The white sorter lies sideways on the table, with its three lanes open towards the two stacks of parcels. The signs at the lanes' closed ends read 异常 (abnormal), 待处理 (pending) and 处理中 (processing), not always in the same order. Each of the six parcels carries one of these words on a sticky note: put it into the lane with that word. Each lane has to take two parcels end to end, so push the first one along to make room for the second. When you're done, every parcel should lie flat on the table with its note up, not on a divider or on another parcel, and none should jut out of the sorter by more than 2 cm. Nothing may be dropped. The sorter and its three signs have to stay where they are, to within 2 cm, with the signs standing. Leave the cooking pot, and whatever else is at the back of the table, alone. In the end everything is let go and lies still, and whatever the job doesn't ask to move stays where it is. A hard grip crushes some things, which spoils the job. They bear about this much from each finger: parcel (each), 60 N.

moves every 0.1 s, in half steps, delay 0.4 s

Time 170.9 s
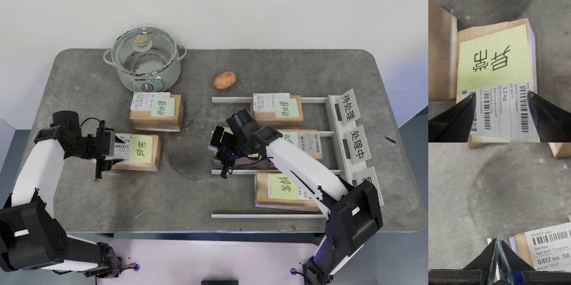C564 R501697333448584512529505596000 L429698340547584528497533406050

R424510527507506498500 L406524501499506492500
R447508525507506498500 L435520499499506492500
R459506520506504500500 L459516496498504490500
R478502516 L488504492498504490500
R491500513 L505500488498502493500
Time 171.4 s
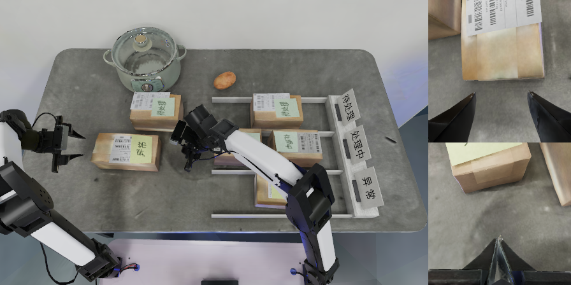C564 R477700340450585514530502595000 L397701344549583527496533406050

R495500512 L512496489498502493500
R495500512 L511496491498502493500
R495500512 L511496491498502493500
R495498509 L512496489495500493500
R496500505 L509498492
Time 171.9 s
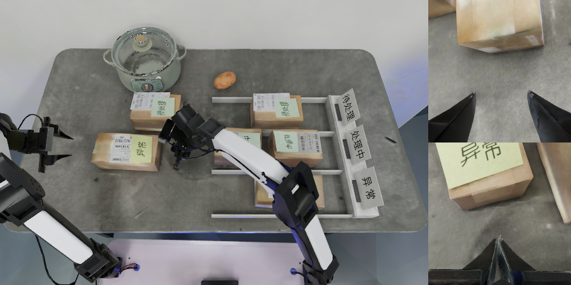C564 R471701341450586515531502595000 L387704345550582527495534406050

R497500503 L507500495
L504500498
hold
hold
hold
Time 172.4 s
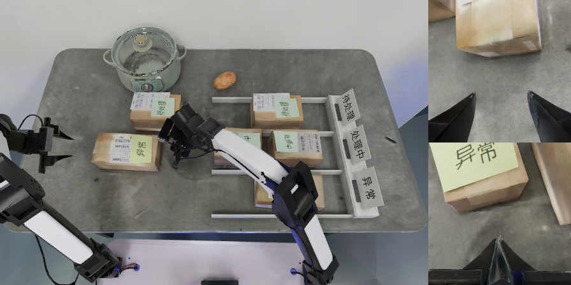C564 R471701342450585517532500595000 L388704344552581526495533406050

hold
R492512501 L509512502
R482524503 L519522506
R468538504 L532534509
R459544504 L538540514503500503500
R456542505 L541538517
R458536506 L538534517
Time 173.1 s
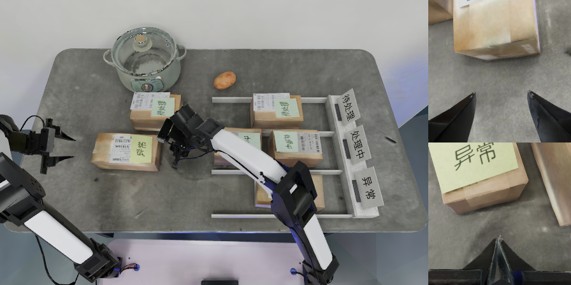C564 R470703343450585517532499595000 L390705344553581525495532405050

R465524507 L531522513
R471516506 L525514511
R467498498500498506500 L528500508502500494500
R464486487499494510500 L534490503502500486500
R458476482500492516500 L543486500500502482500
